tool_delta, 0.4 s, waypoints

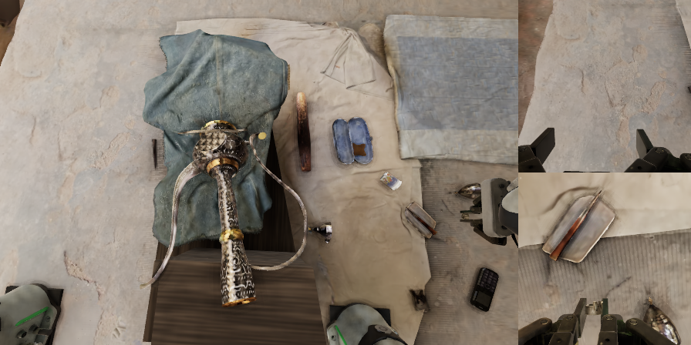R 560 620 0, 2 100 -1, 17 0 99, 20. L -721 303 82, 3 89 46, 100 -1 -4, 88. Camera 685, -2 98 20, 100 2 0

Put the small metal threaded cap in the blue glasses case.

R630593430499502488480
